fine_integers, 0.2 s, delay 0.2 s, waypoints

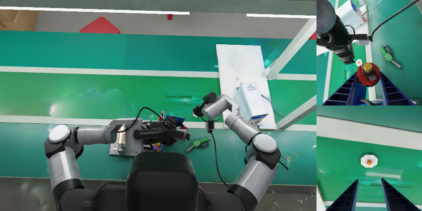R 518 -248 82, 25 5 -97, -20 98 0, 42. L 340 -125 271, 26 -73 -63, -90 6 -44, 41. Camera 30 -11 1227, 41 0 -91, 3 -100 1
51759,-24761,8170,-2827,28663,415,4235,33991,-12451,27129,15891,-20773,11860,4126

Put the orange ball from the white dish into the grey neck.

52259,-24749,7170,-3058,28635,440,2042,33964,-12351,27064,15919,-20644,11976,0
